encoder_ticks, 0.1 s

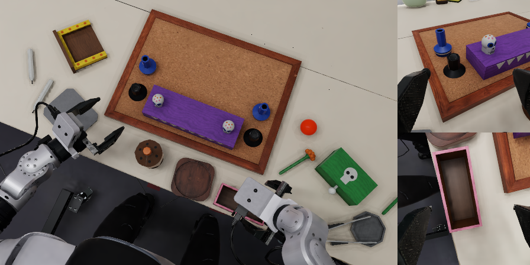R joints -46 -86 31 -42 45 58 48, 214 -146 105, 14 38 -91, 98 -21 6, 81. L joints 23 59 -1 -18 -50 -9 -15, 268 214 94, 88 -42 -22, -43 -90 1, 80. Camera 147 -46 849, 21 8 -97, 37 -93 0
1529,1064,2404,1575,2562,2704,2591,81,2305,2718,2036,1849,1475,1940,1876,80

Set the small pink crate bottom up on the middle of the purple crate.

1516,1069,2457,1598,2486,2655,2659,82,2305,2718,2036,1849,1475,1940,1876,82
